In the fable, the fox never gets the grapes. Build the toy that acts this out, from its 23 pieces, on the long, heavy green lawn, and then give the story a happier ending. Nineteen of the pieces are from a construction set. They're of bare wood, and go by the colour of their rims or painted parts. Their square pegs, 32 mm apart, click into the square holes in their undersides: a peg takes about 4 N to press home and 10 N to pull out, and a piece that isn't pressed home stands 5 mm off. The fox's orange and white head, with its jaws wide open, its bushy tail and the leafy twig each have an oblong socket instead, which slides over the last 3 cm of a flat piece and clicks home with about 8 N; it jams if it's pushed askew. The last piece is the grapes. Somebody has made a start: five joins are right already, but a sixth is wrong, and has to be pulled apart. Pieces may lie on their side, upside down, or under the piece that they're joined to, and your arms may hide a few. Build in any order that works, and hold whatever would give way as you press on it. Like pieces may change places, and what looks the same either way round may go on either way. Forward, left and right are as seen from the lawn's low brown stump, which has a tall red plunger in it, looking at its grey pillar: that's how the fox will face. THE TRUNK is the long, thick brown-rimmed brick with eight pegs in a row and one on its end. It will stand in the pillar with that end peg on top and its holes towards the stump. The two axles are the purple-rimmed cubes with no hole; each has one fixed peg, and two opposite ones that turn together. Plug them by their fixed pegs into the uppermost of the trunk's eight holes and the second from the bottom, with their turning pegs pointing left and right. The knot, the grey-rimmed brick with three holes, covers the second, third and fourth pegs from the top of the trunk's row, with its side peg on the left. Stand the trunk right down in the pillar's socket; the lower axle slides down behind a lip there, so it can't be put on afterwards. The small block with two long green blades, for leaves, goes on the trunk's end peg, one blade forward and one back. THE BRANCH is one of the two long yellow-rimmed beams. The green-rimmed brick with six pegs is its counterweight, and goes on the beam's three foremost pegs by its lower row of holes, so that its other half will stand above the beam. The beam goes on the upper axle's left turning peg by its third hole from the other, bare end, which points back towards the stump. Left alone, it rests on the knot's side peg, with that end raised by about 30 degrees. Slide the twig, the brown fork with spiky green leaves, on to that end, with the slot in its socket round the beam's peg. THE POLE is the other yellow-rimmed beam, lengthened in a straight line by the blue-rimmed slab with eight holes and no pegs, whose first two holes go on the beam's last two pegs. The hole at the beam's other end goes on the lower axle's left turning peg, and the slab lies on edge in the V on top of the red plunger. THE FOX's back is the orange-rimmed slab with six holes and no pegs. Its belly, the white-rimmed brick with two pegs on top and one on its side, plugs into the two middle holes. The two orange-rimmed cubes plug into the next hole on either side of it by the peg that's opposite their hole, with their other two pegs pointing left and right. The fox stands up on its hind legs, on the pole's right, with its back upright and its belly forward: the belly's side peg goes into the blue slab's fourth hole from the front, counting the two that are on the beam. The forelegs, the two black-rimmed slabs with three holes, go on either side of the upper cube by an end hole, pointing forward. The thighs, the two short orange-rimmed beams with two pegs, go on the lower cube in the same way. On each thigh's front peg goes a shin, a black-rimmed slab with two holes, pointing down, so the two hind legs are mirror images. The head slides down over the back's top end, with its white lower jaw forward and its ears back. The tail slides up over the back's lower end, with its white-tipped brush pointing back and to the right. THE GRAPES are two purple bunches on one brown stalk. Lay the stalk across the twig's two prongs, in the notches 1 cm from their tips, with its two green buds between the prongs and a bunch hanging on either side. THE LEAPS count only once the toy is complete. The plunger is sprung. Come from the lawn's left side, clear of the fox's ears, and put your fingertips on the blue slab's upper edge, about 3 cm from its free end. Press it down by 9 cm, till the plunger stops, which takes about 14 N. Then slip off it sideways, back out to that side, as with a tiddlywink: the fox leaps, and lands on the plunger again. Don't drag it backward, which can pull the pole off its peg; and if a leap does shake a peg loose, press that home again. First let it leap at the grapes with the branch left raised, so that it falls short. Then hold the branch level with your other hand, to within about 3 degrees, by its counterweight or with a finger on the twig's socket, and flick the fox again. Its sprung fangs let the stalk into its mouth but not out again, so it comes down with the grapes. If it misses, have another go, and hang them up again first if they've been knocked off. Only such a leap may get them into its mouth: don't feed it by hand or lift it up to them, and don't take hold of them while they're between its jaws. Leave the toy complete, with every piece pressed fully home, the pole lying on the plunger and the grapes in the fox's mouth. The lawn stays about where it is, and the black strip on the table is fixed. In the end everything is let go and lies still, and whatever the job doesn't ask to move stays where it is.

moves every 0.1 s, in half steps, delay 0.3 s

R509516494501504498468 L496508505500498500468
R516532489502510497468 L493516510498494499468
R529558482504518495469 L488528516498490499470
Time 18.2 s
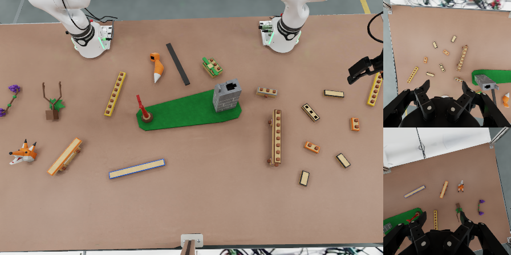C570 R353640324495600493402496522090e359596445 L622646339504600505400505491090e622596453

R540576473505522494486 L482536521494486498486
R540568477503520492500 L480530523494488498500
R542570477503520492500 L477532530494486498500
R544572475504524491500 L478532536492484497500
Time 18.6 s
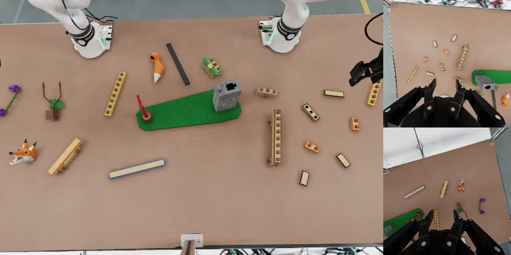C570 R355644323495600495403496526058e360597444 L622649339504600506401505489058e622596453

R548576476504526491500 L475538536492482497500
R537558480503520492500 L481528533492486497500
R538562479503520492500 L479532534492486497500
R541566478503524492500 L479534534492484497500
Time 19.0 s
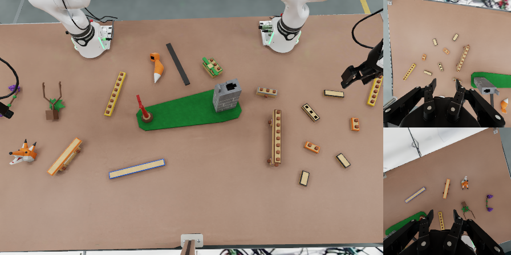C570 R360655319497600499406498535058e360598440 L620655341505600505402506482058e621595457

R548574476504526491500 L475542536491482498500
R540560480503522492500 L479534532492486497500
R541564478503522492500 L477536535491484498500
R542566477503524492500 L475538536490482497500
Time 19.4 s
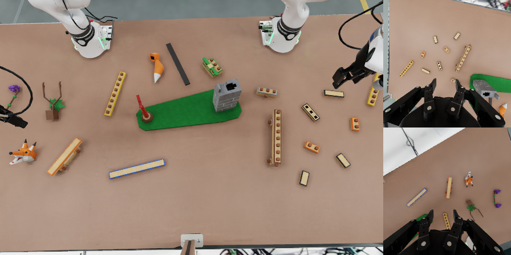C570 R365665316500600502410499544058e361600435 L617660345506600504403507475058e621595462

R546574475504526491500 L473546540490480497500
R540560480503520492500 L477536535492484497500
R538564479503522492500 L477538538492484497500
R542566477503524492500 L475542536491482498500
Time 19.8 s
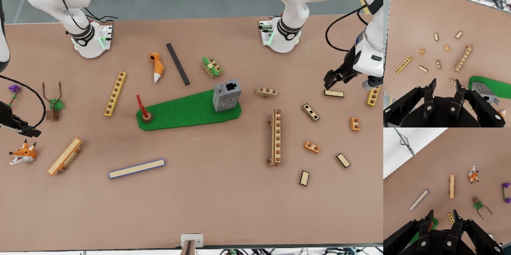C570 R370676313503600504416501553058e361602430 L615667348507600503406507467058e620594466

R546574475504526491500 L473548540490478497500
R540558480503522492500 L477538535491482498500
R540562477503522492500 L475542541490482497500
R542566477503524492500 L472546541490480497500
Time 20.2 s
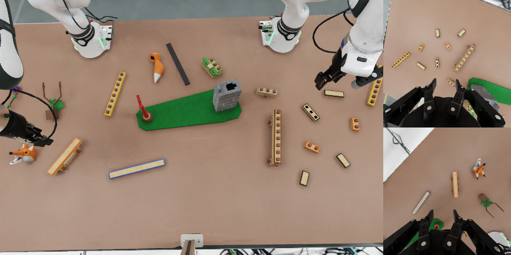C570 R375686309507600506421501562058e362604425 L612674352508600502409508459058e619594471

R548572473504526491500 L468554546490476497500
R540558477503522492500 L474542538491480498500
R541562475503522492500 L475546541490480497500
R542562471504524491500 L471550543490478497500
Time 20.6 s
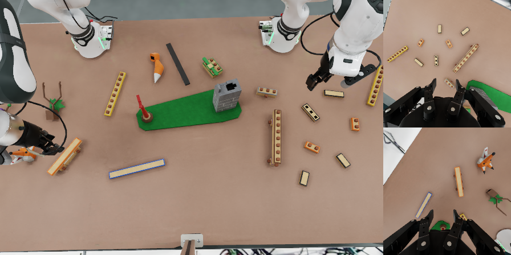C570 R380696306510599508428502570058e363608420 L609681357510600500413509451058e618594475

R547570467504528491500 L467560548488474496500
R539554471503522492500 L472546541490480497500
R541558468505522494500 L472548544490478497500
R544562468505524494500 L472552544488476499500
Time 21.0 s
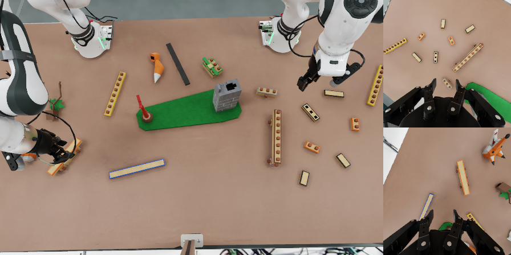C570 R385707304515599509436503577058e364611415 L605690361512599499419509442058e617595478

R547568463504526491500 L467560548488472499500
R539556467503522492500 L472548541488478499500
R541560465503522492500 L471548543488478499500
R543562465505524494500 L469550544488476499500
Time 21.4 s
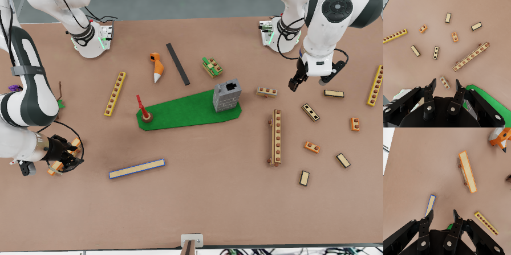C570 R390717301518598510444502583058e365616410 L602699367514599498427509433058e616595481

R549570461506526492500 L467558548488472499500
R541556468505522494500 L473546540491478498500
R541560465503522492500 L472550541491478498500
R543564462503524492500 L471554543488476499500
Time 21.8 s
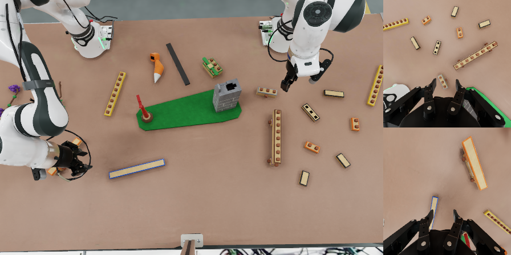C570 R395727298522597510453501588058e366622405 L598708372517599497435508424058e614595482

R549570461504528491500 L465564547488472499500
R538552469503522492500 L473550537490478500500
R536550472502518494500 L473554537493478500500
R534548475502516494500 L471560536493474500500
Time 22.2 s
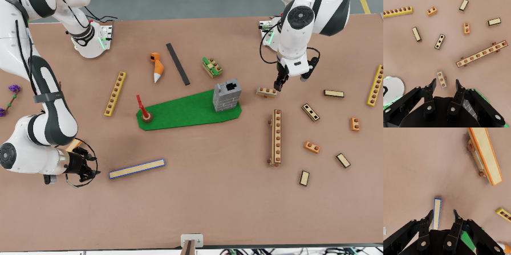C570 R400737295526596511462500593058e368628400 L594717378519598496444507417058e613596483

R535550476504516495500 L465572541491472498500
R528536479502512497500 L471558528493478500500
R526534482500510497500 L474562528493478500500
R524528485500508497500 L478562526493478500500
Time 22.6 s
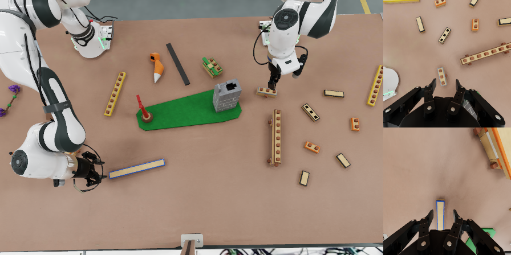C570 R404746292529595510470499595058e369634396 L590725384522597494455505411058e611596483

R521524488500508497500 L480564527494478498500
R520518490500506497500 L483556522494482498500
R516510489500506497500 L490552513495488496500
R513504490500506497500 L496546505495490496500
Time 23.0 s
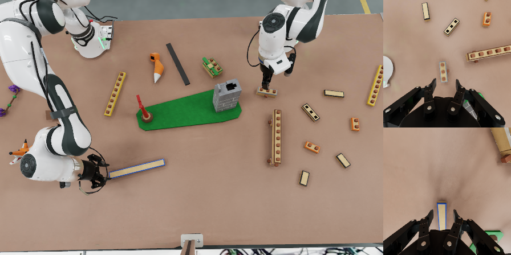C570 R406752291530595510472498596058e370639393 L586734390522597494466503406058e609596479

R510500490500506497500 L499542502496492499500
R510498490500506497500 L499536502496494499500
R510498490 L499532502
R508498493 L498522499
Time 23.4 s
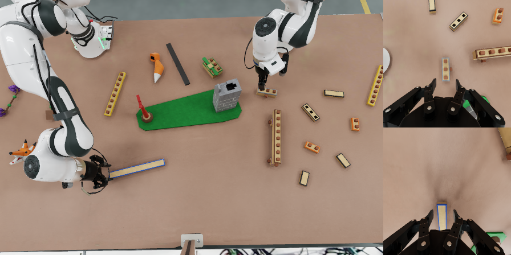C570 R407755291530595510473498596058e370640393 L584741393524597495472502404058e608595474

R506500495 L500520497
R506500495 L502520497
R506500495 L502522497
R506500495 L501522498497498500500
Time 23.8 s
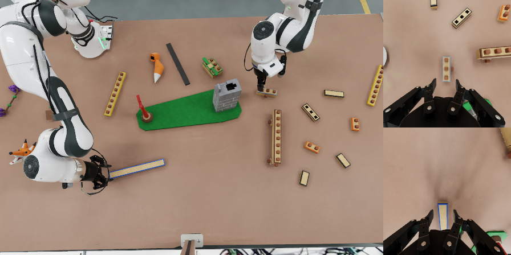C570 R408754290531595510474498597058e370640393 L584745394524597495475502403058e608595468

R506500495 L500518500
R506500495 L498514499
R505500496 L500508497
R504502498 L498506496
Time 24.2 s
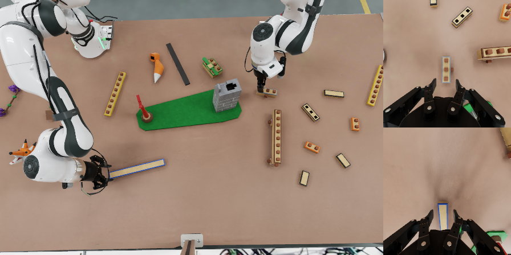C570 R408754290531595510474498597058e370640393 L584747394525597495475501403058e608596465

L499504494
L499504494
L499504494
L498504496
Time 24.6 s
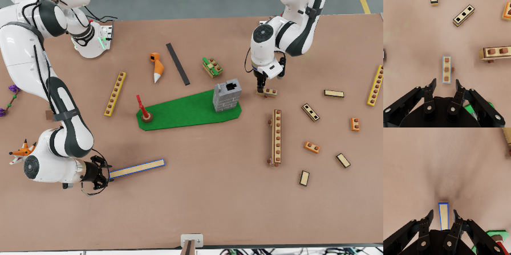C570 R408754290531594510475498597058e370641393 L584748394524597496476502403058e609596464

L498504496
L498504499
hold
hold
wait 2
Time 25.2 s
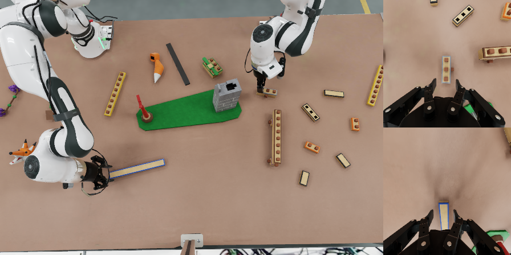C570 R409754290531594509475499597058e371641393 L584749394525597495476501403058e609596463

hold
hold
hold
hold
hold
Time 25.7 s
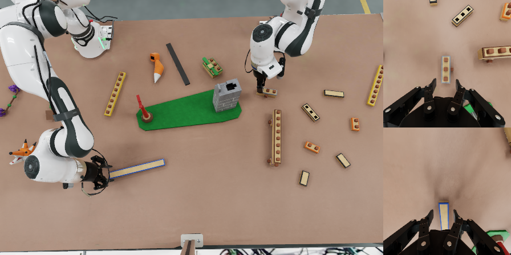C570 R409754290531594509475499597058e371641393 L584749394525597494476500403058e609596463

hold
L504508501
L509518502498498499500
L512534501
L510542503
L505540504503496502500
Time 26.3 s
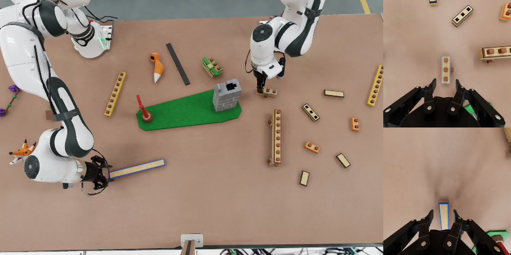C570 R409754290531594509475499597058e371641393 L585749393525597493476500403058e609596462

L502538504505496504500
L500530500505496504500
L498524493
L500518487
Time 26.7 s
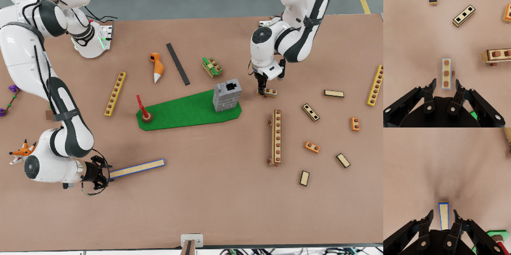C570 R409754290531594509475499597058e371641393 L587754394526596492476498403058e611596455

L500512487
L501512486
L504514485
L504514485
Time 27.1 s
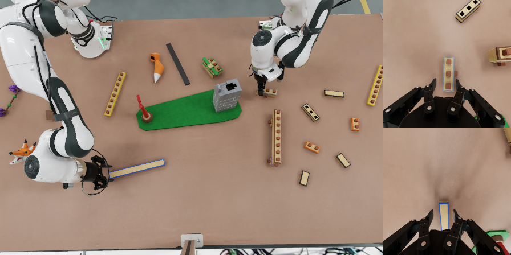C570 R409754290531594509475499597058e371641393 L588758395525597493477499403058e614598448

L502510487
L501506488
L501502488
L502498487
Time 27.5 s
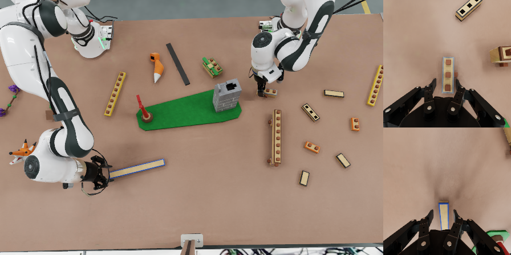C570 R409754290531594509475499597058e371641393 L588760395525597493477499403058e616599445

L502498487
L502498487
L502498487
L502498487
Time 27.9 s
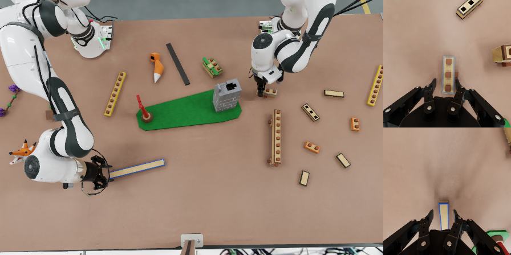C570 R409754290531594509475499597058e371641393 L588761395524597494477500403058e617599443

L502498487
L501498488
L500500493
L501500498
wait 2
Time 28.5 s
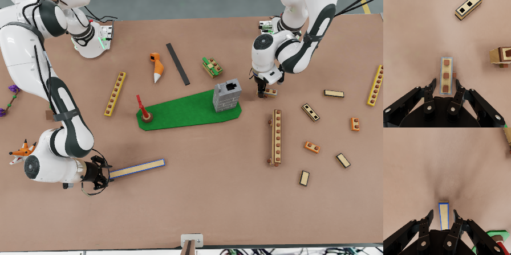C570 R409754290531594509475499597058e371641393 L588761393524597494478499402058e617599443

hold
hold
L502498501501502496460
L503498500500502497460
L501498498500502497460
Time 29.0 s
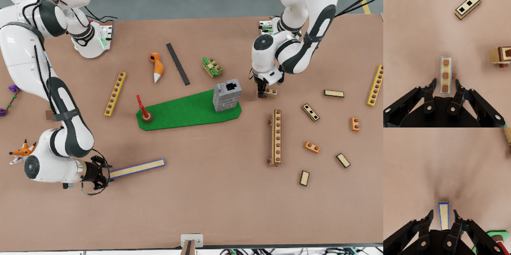C570 R409754290531594509475499597058e371641393 L588761393524597494478499402058e617599442

L503498500501500498460
L503500500501500498469
L503500500501500498469
L503500500500500500469
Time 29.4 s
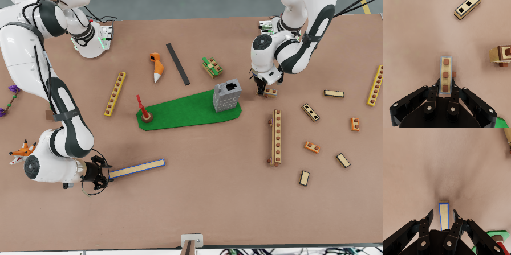C570 R409754290531594509475499597058e371641393 L588761393525597494477500403032e617599442

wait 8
L501490498
L501480498
L501466498
L501452498
L506430489497508498490
L513416482494514495490
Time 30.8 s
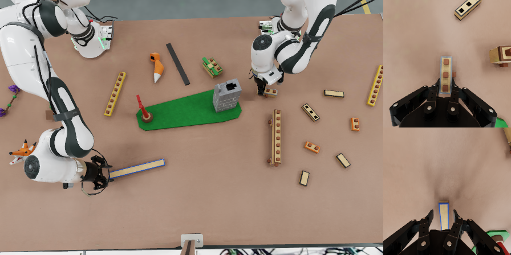C570 R409754290531594509475499597058e371641393 L588761394525597495478500403032e616599443

L523404465492528494490
L531396451490538493490
L534396441492546494490
L533402435494548495490
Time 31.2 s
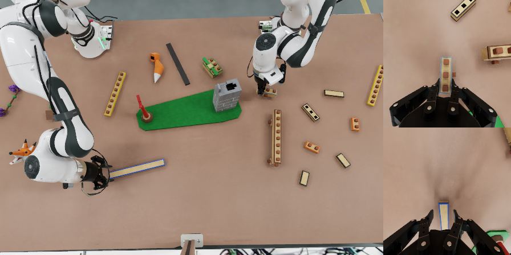C570 R409754290531594509475499597058e371641393 L586754391522598497474502403032e613597452

L529416434497550498490
L522428434500550497490
L516446435503550500490
L512458434503550500490
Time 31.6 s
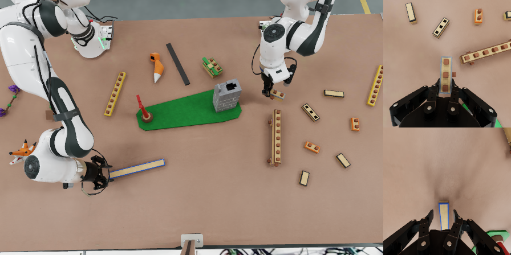C570 R409754290531594509475499597058e371641393 L590740380522597487452499412032e610595466

L509466432502550501490
L507472428502552501490
L505478424502554501490
L504482421503554502490
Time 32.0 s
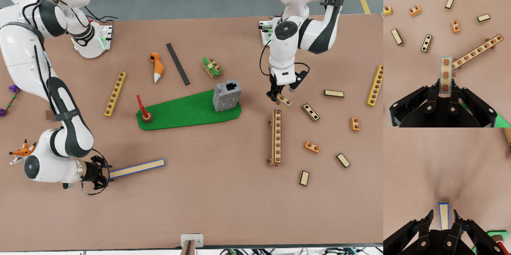C570 R409754290531594509475499597058e371641393 L594732370520596482431500427032e611595469

L502486417502554504490
L502486414502554504490
L501490416500556503490
L499494414500554503490
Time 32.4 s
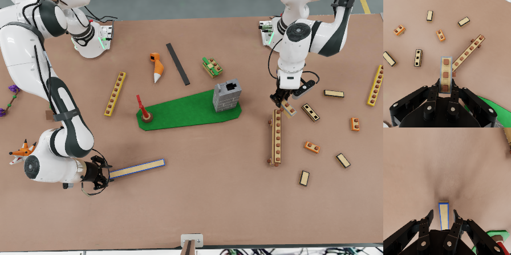C570 R409754290531594509475499597058e371641393 L596728359515596478415501448032e613595465

L498506416502554504490
L498518416501554506490
L496530415501552506490
L494534421502548507490
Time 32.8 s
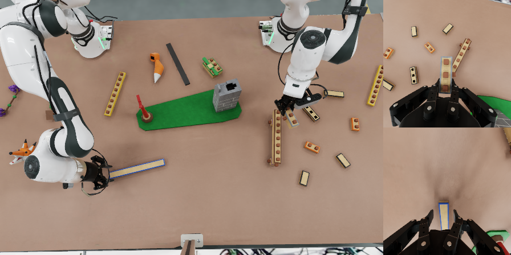C570 R409754290531594509475499597058e371641393 L599726348509596475404502473032e617596458

L492528437501534508490
L491528446500526507490
L492524457498520506490
L492522464498518506490
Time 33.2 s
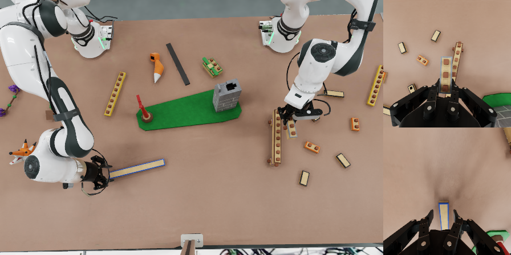C570 R409754290531594509475499597058e371641393 L601730337503597475400503499032e620598447

L494518468498516506490
L496516472496512505490
L497514478496508505490
L497512480496506505490
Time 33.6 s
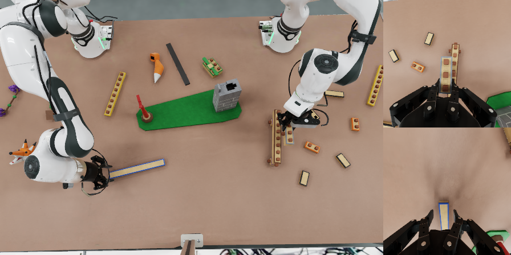C570 R409754290531594509475499597058e371641393 L600735333500597476400502510032e622600440

L498512483498504503490
L498512483
L498508483496504502490
L496502482496504502490
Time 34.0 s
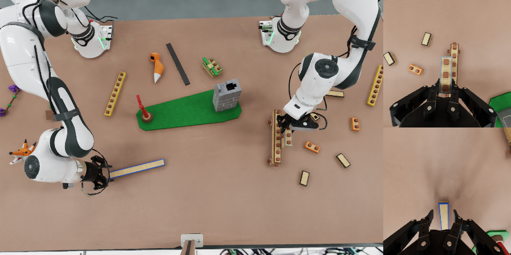C570 R409754290531594509475499597058e371641393 L600738331498597476401501513032e623602436

L495498484
L495494484
L495492486
L495492486
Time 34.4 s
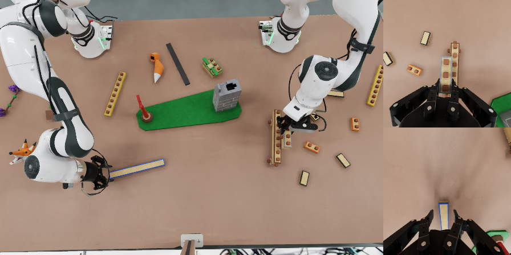C570 R409754290531594509475499597058e371641393 L600740331497597477401500513032e624603434

L495492486
L495492486
L495492486
L494494488
L496494489
L496498495
L496498495
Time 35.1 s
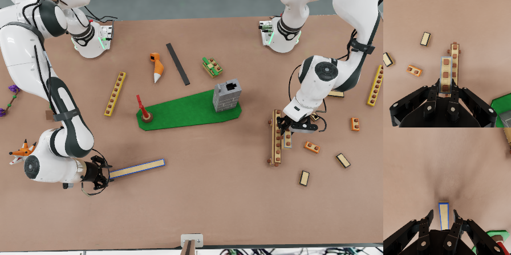C570 R409754290531594509475499597058e371641393 L600740330497597476401500513032e624603434

L498500496
L498500496
L498500496
L498498496
L498498496
L498500496
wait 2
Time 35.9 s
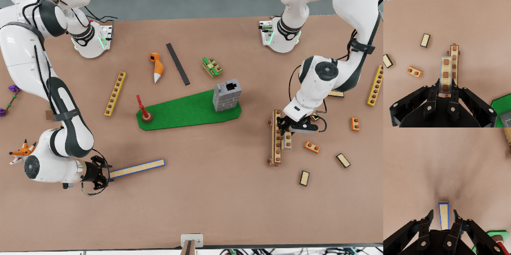C570 R409754290531594509475499597058e371641393 L600739330497597475401500514032e624603434

hold
hold
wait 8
L491498496
L484498491
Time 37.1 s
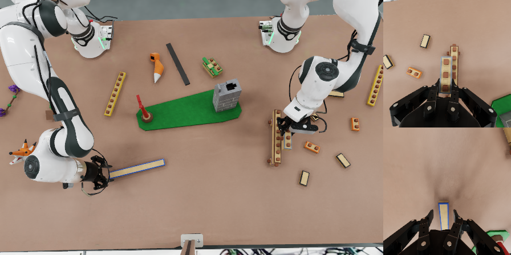C570 R409754290531594509475498597058e371641393 L600740329496597475401500515032e624603434

L476500485
L473500482
L474502485502498501490
L477502488
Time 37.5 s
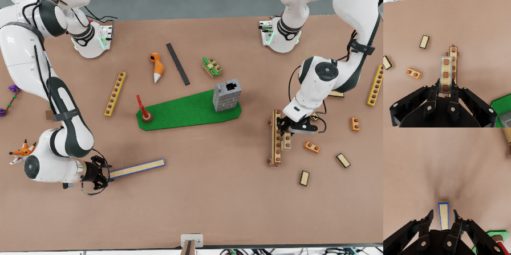C570 R409754290531594509475498597058e371641393 L599739328496597475401500515032e624603433

L478502489
L479502492
L484502495
L488506499
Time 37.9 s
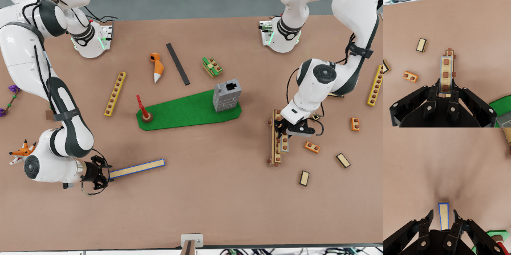C570 R409754290531594509475498597058e371641393 L596739326494596474401499516032e624604431

L493510502
L498508503504496498490
L499506504
hold
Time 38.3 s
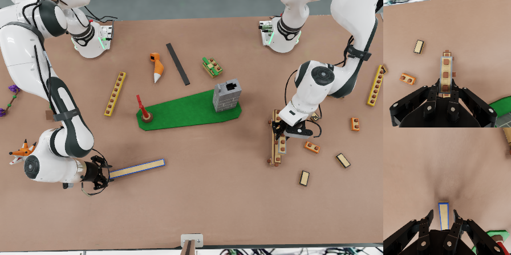C570 R409754290531594509475498597058e371641393 L593740324494596474401498517032e624605430

hold
hold
hold
L502504504501496496490
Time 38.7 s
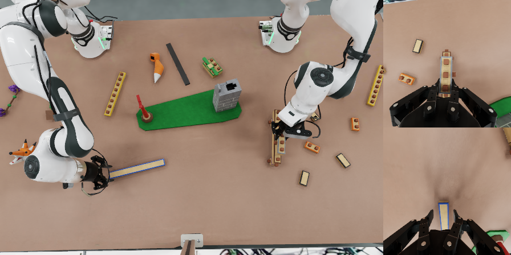C570 R409754290531594509475498597058e371641393 L593740324493596474401498517032e624606429

L502508504501496496490
L500508503
L502506501
L503504500
L504502501
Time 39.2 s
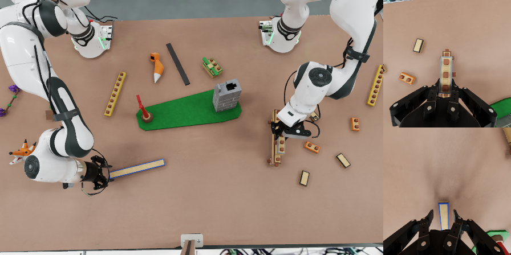C570 R409754290531594509475498597058e371641393 L593741325495597474401499516032e623606429

L503502500
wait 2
L503502500
L504504501
L503504500
hold
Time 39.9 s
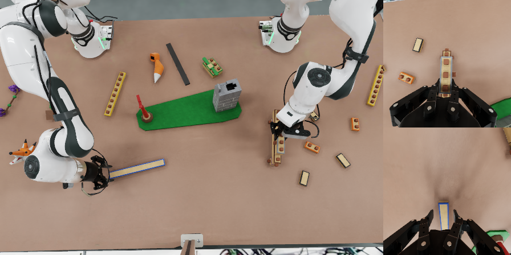C570 R409754290531594509475498597058e371641393 L593741325495597475401499515032e623606429

hold
hold
hold
L500502500
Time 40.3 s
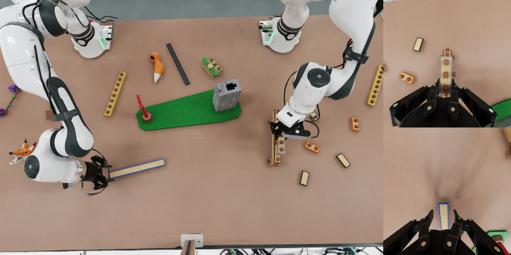C570 R409754290531594509475498597058e371641393 L593742325496597475401499515032e623606428

L500504500
hold
hold
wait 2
L501502498
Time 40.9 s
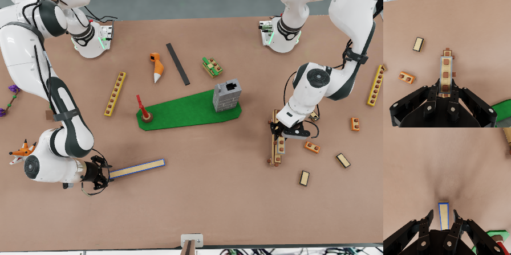C570 R409754290531594509475498597058e371641393 L593742325496597475401500515032e623606428

L501504498
L501504498
hold
hold
hold
hold
hold
L498500499
L498502499
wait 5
L498502499
